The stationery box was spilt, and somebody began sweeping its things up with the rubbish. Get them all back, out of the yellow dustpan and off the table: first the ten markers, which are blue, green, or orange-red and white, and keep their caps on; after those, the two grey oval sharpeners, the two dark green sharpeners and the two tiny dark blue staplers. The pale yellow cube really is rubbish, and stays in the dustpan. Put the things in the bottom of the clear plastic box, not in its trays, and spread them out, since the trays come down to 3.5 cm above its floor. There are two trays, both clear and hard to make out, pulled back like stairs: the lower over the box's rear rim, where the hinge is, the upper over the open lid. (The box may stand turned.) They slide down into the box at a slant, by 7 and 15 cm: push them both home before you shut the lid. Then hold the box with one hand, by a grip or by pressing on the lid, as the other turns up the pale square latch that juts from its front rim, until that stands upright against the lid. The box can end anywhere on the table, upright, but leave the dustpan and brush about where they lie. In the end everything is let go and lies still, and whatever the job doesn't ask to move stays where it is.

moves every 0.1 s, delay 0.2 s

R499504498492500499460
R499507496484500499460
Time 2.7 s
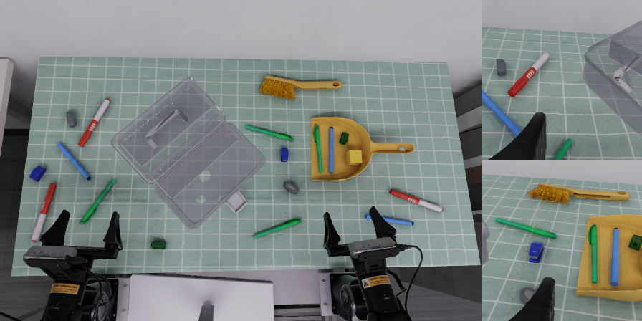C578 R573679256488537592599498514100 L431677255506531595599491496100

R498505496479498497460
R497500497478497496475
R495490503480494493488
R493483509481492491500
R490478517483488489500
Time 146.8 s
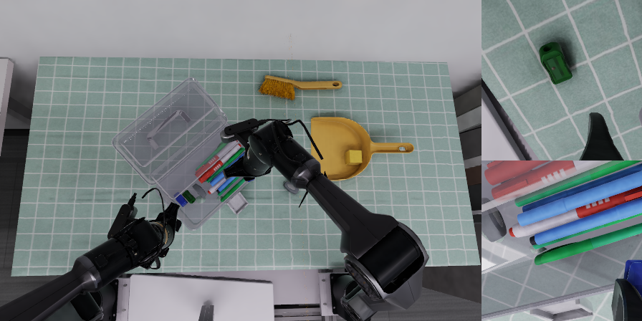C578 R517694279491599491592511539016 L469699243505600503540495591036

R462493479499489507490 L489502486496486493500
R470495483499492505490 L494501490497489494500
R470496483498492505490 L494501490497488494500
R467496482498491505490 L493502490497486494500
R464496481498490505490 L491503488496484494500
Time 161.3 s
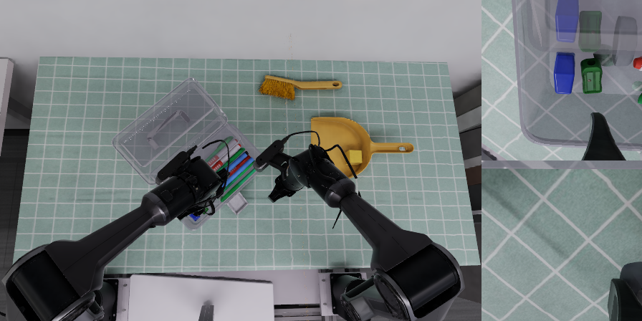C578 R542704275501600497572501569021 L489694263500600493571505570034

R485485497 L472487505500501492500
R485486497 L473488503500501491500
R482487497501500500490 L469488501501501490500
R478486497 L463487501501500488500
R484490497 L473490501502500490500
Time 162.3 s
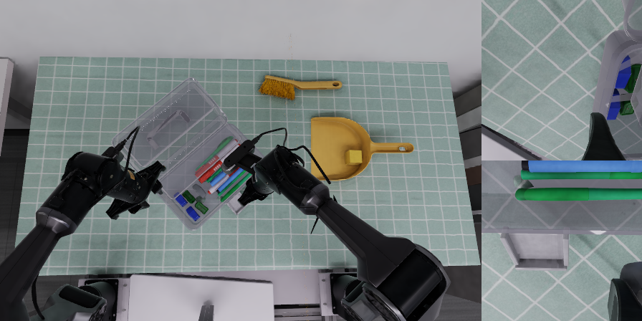C578 R523695272500600498572502569021 L460686263523597492568489573034

R461497494501501500490 L483501497512511478500
R461498494 L490502500514512479500
R461499494 L495501506517512480500
R460500494501500500490 L497501510518512481500
R460502494502500500490 L497502514520511482500
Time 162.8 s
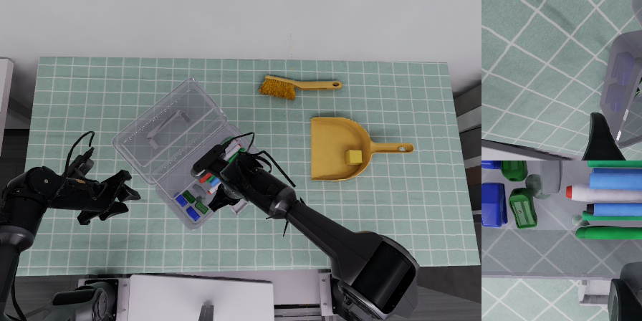C578 R505695269499600499572501569021 L449688261551586501568460562034

R460503494503500501490 L497503515520509483500
R475502496 L495503517521507485500
R490499499 L494502518522506486500
R499498501 L491501520524504488500
R501497504 L488501521525502490500
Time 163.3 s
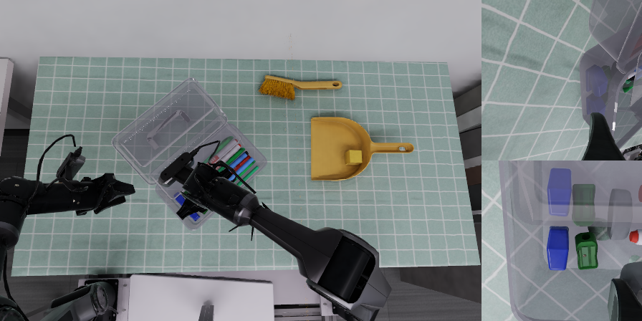C578 R491697266498600500572501570021 L446691267567573515563435543034

R501497503 L484501523526500492500
R502497503 L483501522525499494500
R502498502 L488499516519499496500
R501498501 L491499515514499498500
R501498501 L493499514510499498500
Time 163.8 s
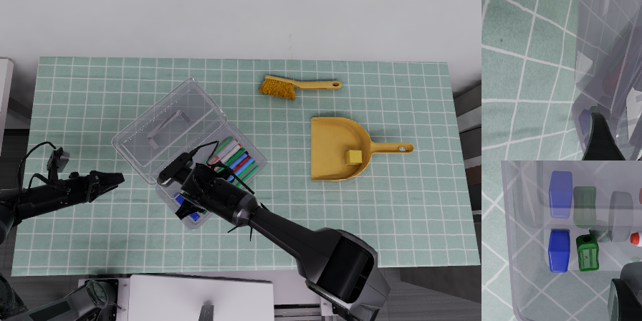C578 R491696266498600501572500570021 L439693275573559535556419520034

R501498501 L494500514508499498500
L493499513507499499500
L493498513507500500500
L493498513507500500500
L493498513507499500500
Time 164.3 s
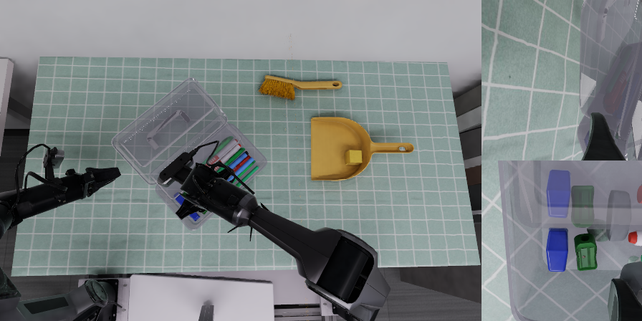C578 R492696266499600501572500570021 L436695279573554542554417512034

L493498512506499500500
L493498512506499500500
L495497509505500500500
L496497507504500500500
L497496506504500500500
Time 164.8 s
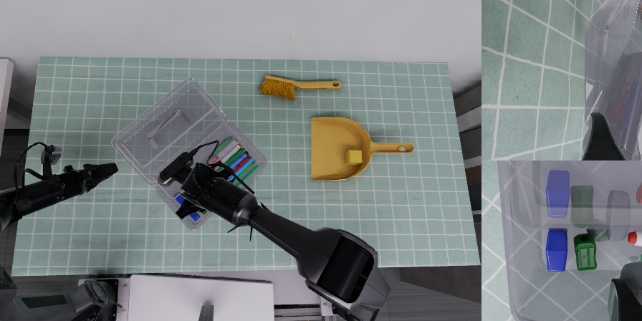C578 R492696266499600501572500570021 L435696282573552545554417510034

L498496506503500500500
L498496505503500500500
L498496505503500500500
L499496504
L499497502
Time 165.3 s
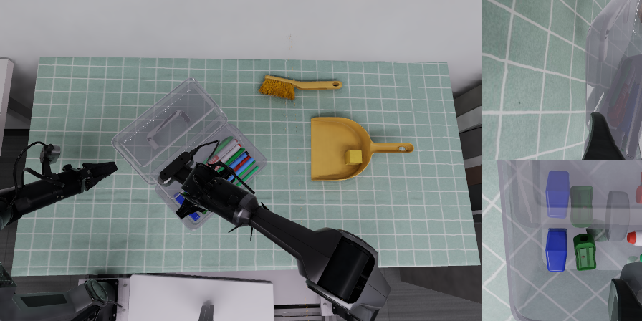C578 R492696266499600502572500570021 L434696283572552545555417509034

L500498501
hold
hold
hold
hold
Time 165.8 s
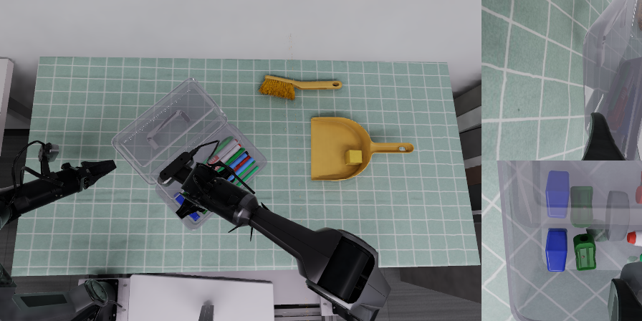C578 R492696266499600502572500570021 L434696284572551546555417507034

hold
R502510499499501505490
R504520499499501509490
R502526498499500509490
R498526497499500506490
R496521497500499504490
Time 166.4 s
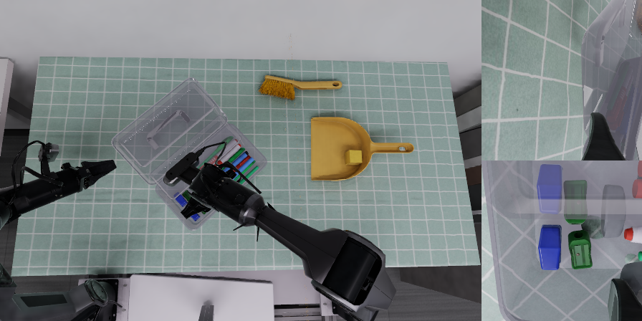C578 R494700266495600501573504568021 L434695284572551546554416507034

R496515498
R497515497
R498515497
R499517496
R499518496
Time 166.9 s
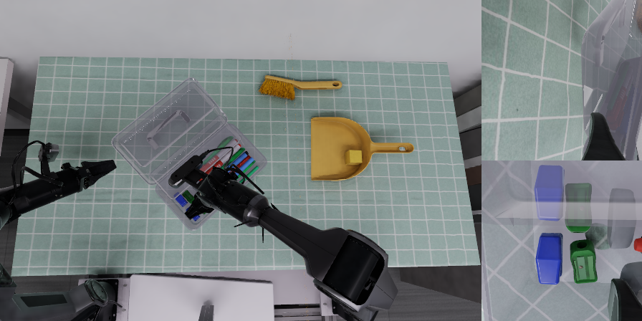C578 R494704266491600502573505569021 L434695284572551546554416507034

R499518496
R498518496
R498515496
R498512496
R499510496
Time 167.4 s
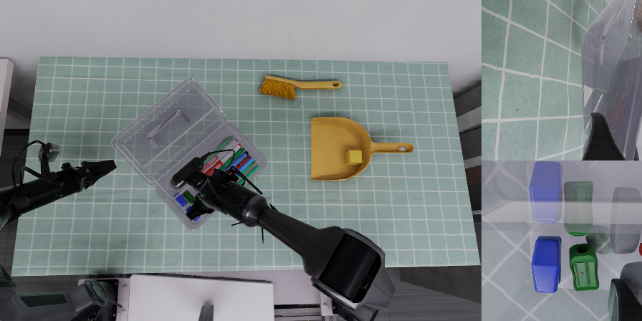C578 R494708266491600502573505569021 L434695284572551546554416507034

R499509496
R498509496
R498507497
R499504497
R500502498
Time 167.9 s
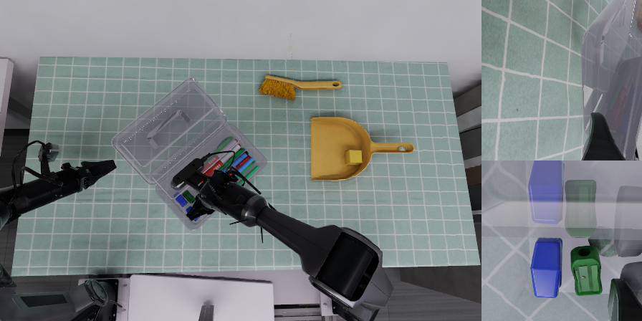C578 R494710265491600501573506569021 L434695284572551546554416507034

hold
hold
hold
R500500500500500500517
R500500500500500500517
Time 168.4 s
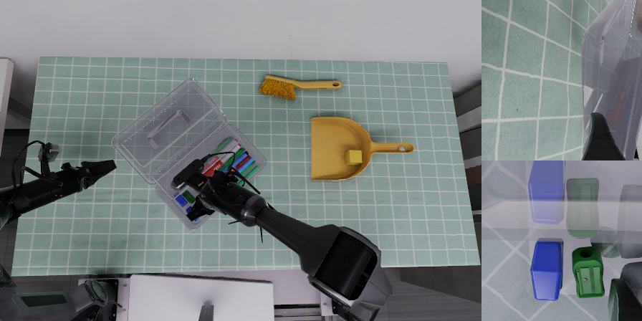C578 R494711265491600501572506569021 L434695284572551546554416507034

R500500500500500500513
hold
hold
hold
hold
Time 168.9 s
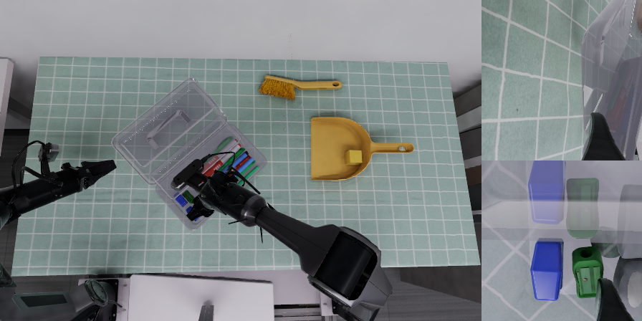C578 R494711265491600501572506569036 L434695284572551546554416507034

R499489501
R499479502
R498466505
R498455507
R497446513501500501500
R497441518502501502500
R496447530504501505500
R495455540506501507500
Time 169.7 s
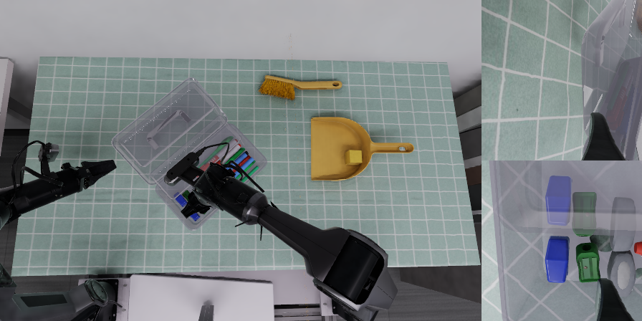C578 R491696268489599501572507569036 L434695284572551546554416507034

R496474538506501505500
R497489530504501503500
R499501520
R500503516
R500501514
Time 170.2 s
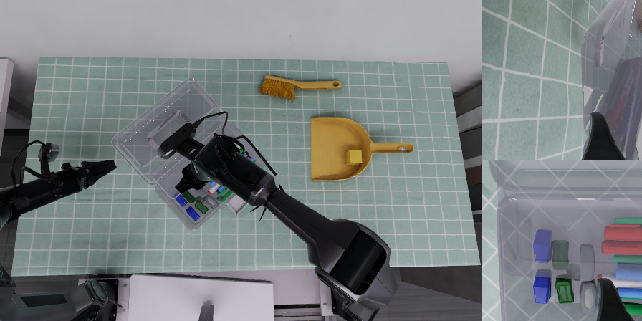C578 R488687281483598507572507569036 L434695284572551546554416507034

R501499512501501500500
R501498511
R500499512
R500499513501501501500
R501498510
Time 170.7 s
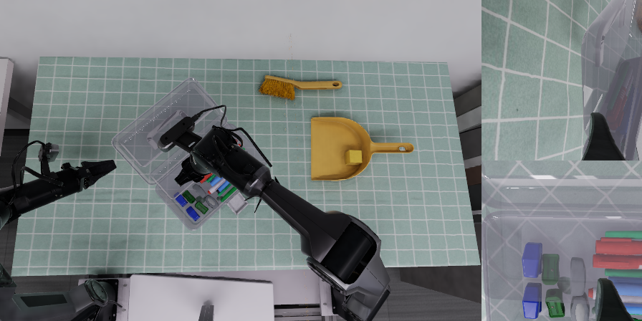C578 R488688285483598508572507569036 L434695284572551546554416507034

R502497507
R501496505
R501495505
R500495505
R501496505
R501497503
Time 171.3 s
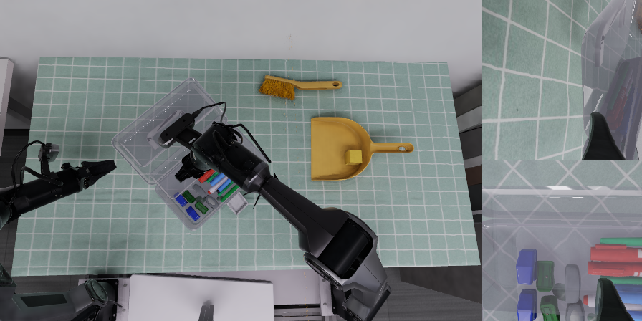C578 R488689286483598508572507569036 L434695284572551546554416507034

R501498501
hold
hold
hold
hold
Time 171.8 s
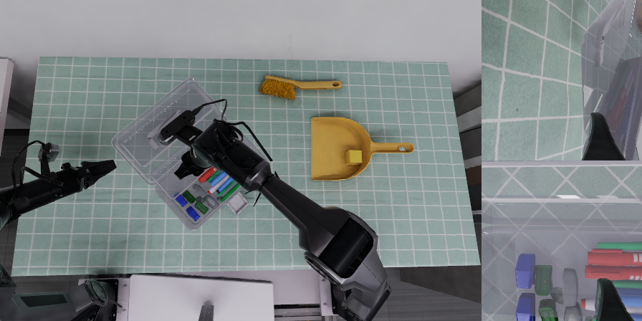C578 R488688287482598509572507569036 L434695284572551546554416507034

R501509499499500499513
R501517497498499497513
R502521495497499497506
R503523494497499497500
R506519491
